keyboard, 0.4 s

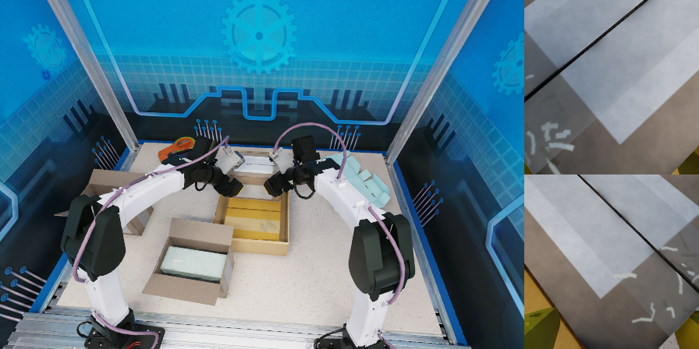R 53 652 530, -46 75 48, 72 0 70, 73. L -102 666 541, 45 76 46, 68 5 -73, 73. Camera 818, 0 76 65, 100 0 0

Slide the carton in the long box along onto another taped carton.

R> d4 r5 s6 i3 e7 z6 L> a31 r16 s5 i1 q1 j1 z20
